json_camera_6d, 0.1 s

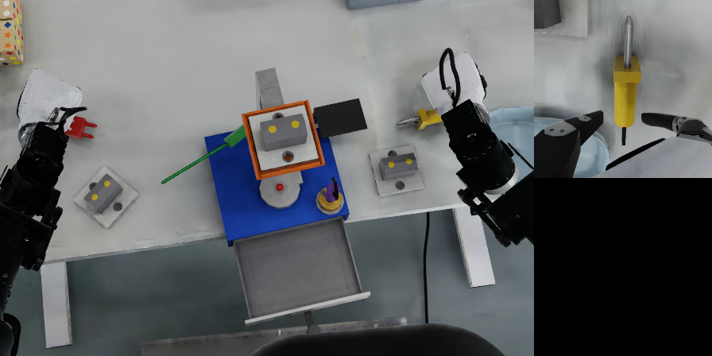R 283 -108 1218, 13 25 96, -28 -92 28, 34, tips -15 117 192, -16 177 201, -26 128 150, -48 134 144, -69 139 137. L -330 -87 1229, 0 29 96, 23 -93 28, 31, tips 57 129 192, 60 183 201, 60 135 146, 80 139 136, 101 145 128. Camera 1181, 0 -29 -96
{"right": {"position": [0.283, -0.108, 1.218], "rotation": [-0.952, 0.302, 0.053, -0.277, -0.920, 0.277], "gripper": 0.034, "thumb": [-0.015, 0.117, 0.192], "index": [-0.016, 0.177, 0.201], "middle": [-0.026, 0.128, 0.150], "ring": [-0.048, 0.134, 0.144], "little": [-0.069, 0.139, 0.137]}, "left": {"position": [-0.330, -0.087, 1.229], "rotation": [-0.973, -0.221, 0.062, 0.229, -0.932, 0.282], "gripper": 0.031, "thumb": [0.057, 0.129, 0.192], "index": [0.060, 0.183, 0.201], "middle": [0.060, 0.135, 0.146], "ring": [0.080, 0.139, 0.136], "little": [0.101, 0.145, 0.128]}}

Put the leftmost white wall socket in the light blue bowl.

{"right": {"position": [0.285, -0.111, 1.216], "rotation": [-0.952, 0.300, 0.055, -0.275, -0.922, 0.272], "gripper": 0.039, "thumb": [-0.015, 0.118, 0.192], "index": [-0.016, 0.177, 0.201], "middle": [-0.026, 0.128, 0.150], "ring": [-0.048, 0.134, 0.144], "little": [-0.069, 0.139, 0.137]}, "left": {"position": [-0.330, -0.087, 1.229], "rotation": [-0.974, -0.219, 0.062, 0.228, -0.932, 0.281], "gripper": 0.014, "thumb": [0.057, 0.129, 0.192], "index": [0.060, 0.183, 0.201], "middle": [0.060, 0.136, 0.146], "ring": [0.080, 0.139, 0.136], "little": [0.101, 0.145, 0.128]}}
